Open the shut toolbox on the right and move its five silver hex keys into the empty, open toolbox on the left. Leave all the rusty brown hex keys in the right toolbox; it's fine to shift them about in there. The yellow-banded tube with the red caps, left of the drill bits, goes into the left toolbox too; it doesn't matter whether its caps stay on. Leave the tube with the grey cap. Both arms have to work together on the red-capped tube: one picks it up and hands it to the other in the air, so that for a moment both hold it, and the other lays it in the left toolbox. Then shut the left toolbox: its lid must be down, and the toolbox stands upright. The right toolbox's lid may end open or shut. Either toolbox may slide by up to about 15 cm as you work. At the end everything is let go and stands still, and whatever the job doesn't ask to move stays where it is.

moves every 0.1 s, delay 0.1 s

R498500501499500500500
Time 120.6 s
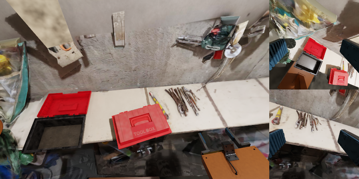C554 R574619289497534594596474513088e597603145 L388543305498580560579465550089e415556275

R497501502497499500500 L500502500
R492500509492498500494 L500502500
R486499514488498500494
R476495524482496500487 L500502500
R482495519487496500489
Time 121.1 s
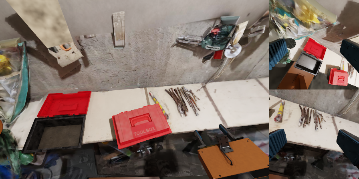C554 R569621293495551586595476520081e596608161 L388543305498580560579465550089e415556275

R478489526486496500494
R466498532471494500487
R458486545470493501487
R458486546470493501482
R456487544469492501486
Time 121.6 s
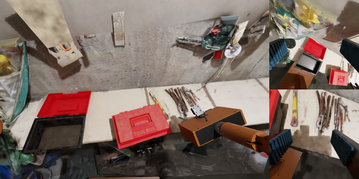C554 R552619308488585551592490538061e583612218 L388543305498580560579465550089e415556275

R465500534471493500482
R473510524472494500487
R484514512480496501489
R494512505489498500493
R498509500495499500500
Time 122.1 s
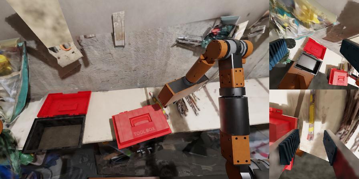C554 R538621321485599506588510547038e568593256 L388543305498580560579465550089e415556275

R500503500
hold
R500502499
R500502499
R501502500
R499511500499501501495
R497520499498503502495
R495529498497504503492
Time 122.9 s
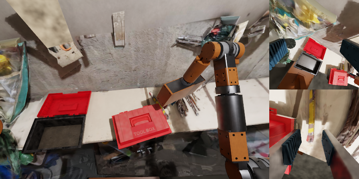C554 R537625321484599502588513546033e568593256 L388543305498580560579465550089e415555275

R494534499497504504493
R495529498498503502500 Le509497498
R497521498 Le511496498
R498511498500500500479 L503501500500502500500
R499503498500500500479 L504503500501503500500
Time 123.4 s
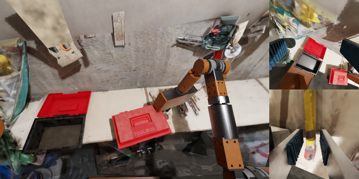C554 R535639321481598500589518541022e567597251 L388543305498580559580465550089e417555274

R499501499500500500489 L505505501501505501500
R499501500500500500495 L507507501501507501500
R500492500500500500495 L518515502503517502492
R500482500500500500495 L528524502505526503492e522520482
R500469500500496500490 L533530502505530504489e523524478
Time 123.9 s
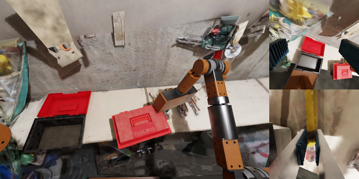C554 R535637320481598500589517541012e566596252 L395548306509578562590466529084e420560271

R500459500500491500490 L538532502506533504491
R496450502501484500490 L537533502506533504488
R493444500501477500490 L537533502505533504491
R474456496501474500490 L537533502505534504488
R455472492501472500490 L536533503506533504490
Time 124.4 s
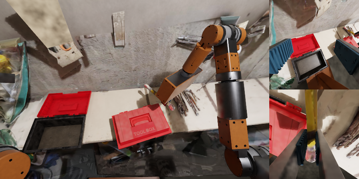C554 R531613319482598495573517566012e565585262 L416565308542573554590475464066e427575259

R446486487500473500490 L536534503506533504488e489529481
R443495487500477500490 L535534503506533504491e483527485
R441498485500477500490 L534535502506534505489
R442498485500477500490 L534533501506533505491
R446498486500479500490 L535532501507533504493
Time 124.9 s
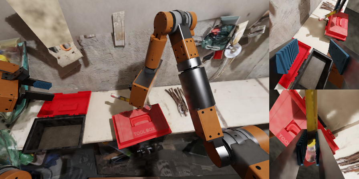C554 R503607312486598487535517592012e549577267 L437582309563573525548488413048e421587251

R451498487500481500490e462485497 L535532501507533504500
R466498491500486500490e470489496 L529527500506528504500e485504502
R477499493500491500490 L524522500505523503500e487501505
R488500497500496500490 L515515502504514502500
R494500498 L508507504503507501500
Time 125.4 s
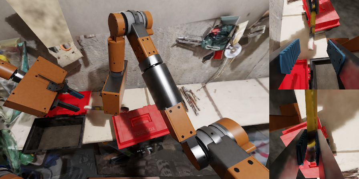C554 R483606306490598484509517598012e535571266 L453597307564577497497498400044e414590251

R497500499 L503502505502503500500
L501500505
L500499505
L500499505
L501499505
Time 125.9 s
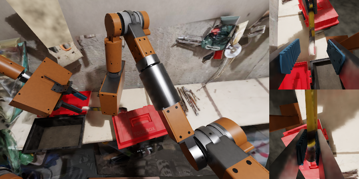C554 R482606306490598484508517598012e534570266 L454598307563577494492499400044e413590252

L501499503
hold
hold
hold
hold
